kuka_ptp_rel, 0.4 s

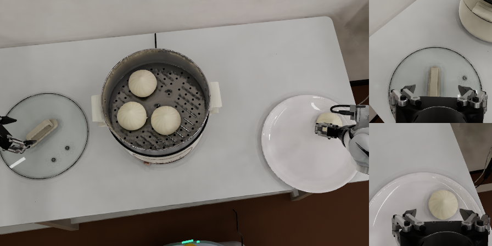R joints 30 20 -98 91 119 -17 26, 515 -448 95, 45 -7 -89, -15 -99 0, 90. L joints 25 -33 5 -63 -10 23 64, 563 452 119, 34 -35 -88, -75 -66 -3, 90. Camera 188 18 1241, 31 -2 -95, -8 -100 0

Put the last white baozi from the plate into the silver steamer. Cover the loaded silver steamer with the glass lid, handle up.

R: PTP_REL {A1 -0.60, A2 -0.38, A3 -0.41, A4 -1.14, A5 -0.86, A6 0.23, A7 -1.72}
R: GRIP(90.1)
L: PTP_REL {A1 -3.81, A2 -1.83, A3 2.17, A4 4.64, A5 2.42, A6 -1.99, A7 3.25}
